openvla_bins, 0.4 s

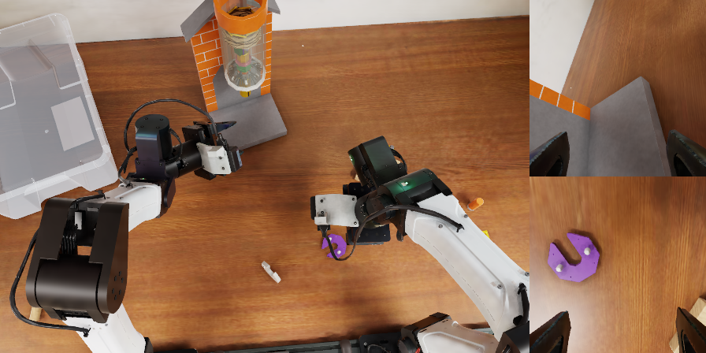R 163 78 831, -15 23 96, -4 -97 22, 65. L -62 -77 885, 77 -37 52, 21 91 35, 60. Camera 893, 0 -37 -93

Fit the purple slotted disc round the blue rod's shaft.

116 143 120 116 125 72 169 128 128 128 128 128 128 153
